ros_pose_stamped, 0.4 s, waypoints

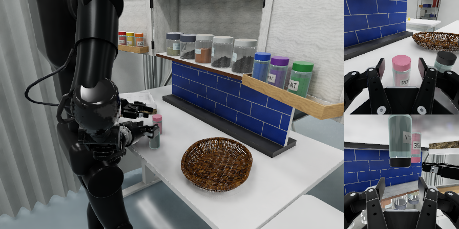R 183 -106 114, 85 48 -21, -49 87 1, 62. L 259 23 102, 66 -74 -12, -75 -66 0, 64. Camera -215 -819 519, 53 75 -41, 82 -58 0
right_pose: {position: {x: 0.1827, y: -0.1062, z: 0.1139}, orientation: {x: -0.194, y: 0.752, z: 0.162, w: 0.609}}
right_gripper: {position: 0.0618}
left_pose: {position: {x: 0.2589, y: 0.0226, z: 0.1016}, orientation: {x: 0.684, y: -0.307, z: 0.604, w: 0.271}}
left_gripper: {position: 0.0637}

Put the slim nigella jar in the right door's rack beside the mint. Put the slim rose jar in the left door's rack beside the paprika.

right_pose: {position: {x: 0.2143, y: -0.0891, z: 0.0739}, orientation: {x: -0.195, y: 0.751, z: 0.160, w: 0.610}}
right_gripper: {position: 0.0631}
left_pose: {position: {x: 0.2830, y: -0.0033, z: 0.0612}, orientation: {x: 0.684, y: -0.306, z: 0.604, w: 0.271}}
